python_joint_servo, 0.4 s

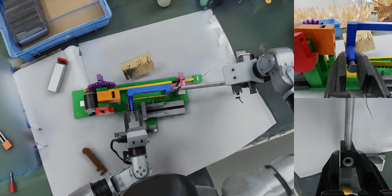R joints -59 -89 58 11 21 5 72, 251 -301 81, 3 17 -98, 99 -16 0, 20. L joints -32 34 -75 -19 -22 -4 71, 270 13 87, 99 -16 -1, -16 -98 -9, 14. Camera 155 4 824, 17 -5 -98, -30 -95 0
right.servo_j([-1.022, -1.558, 1.008, 0.193, 0.368, 0.084, 1.257])
right.gripper.move(0.020)
left.servo_j([-0.566, 0.596, -1.310, -0.323, -0.389, -0.073, 1.243])
left.gripper.move(0.014)

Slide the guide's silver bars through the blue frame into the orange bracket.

right.servo_j([-1.038, -1.553, 1.006, 0.153, 0.368, 0.129, 1.257])
right.gripper.move(0.000)
left.gripper.move(0.000)
